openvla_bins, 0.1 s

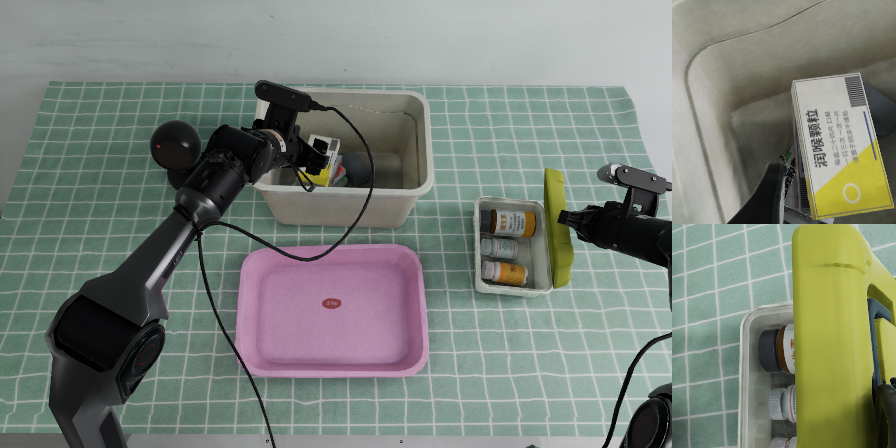R 383 -8 777, -17 -18 97, 96 21 20, 0. L -61 -133 811, 27 -20 94, 92 35 -18, 74. Camera 862, 0 -46 -89

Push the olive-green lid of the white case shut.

120 129 131 123 129 126 0 125 129 121 132 132 131 191
